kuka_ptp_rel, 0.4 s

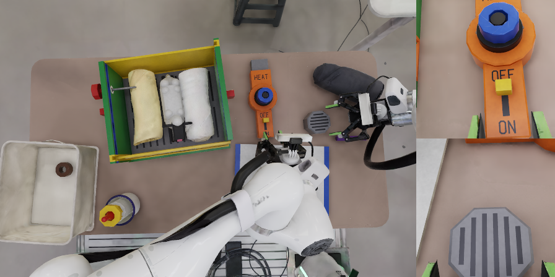R joints -62 25 52 -118 25 119 -119, 545 -384 50, -6 69 -72, 100 8 -1, 82. L joints -39 36 -28 -87 70 120 -100, 497 -191 100, 70 6 -71, 7 -100 -1, 42. Camera 451 -5 845, 6 1 -100, -2 -100 -1

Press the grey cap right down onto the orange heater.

R: PTP_REL {A1 2.31, A2 1.84, A3 0.01, A4 -2.76, A5 0.23, A6 5.70, A7 0.02}
R: GRIP(42.6)
L: GRIP(42.2)
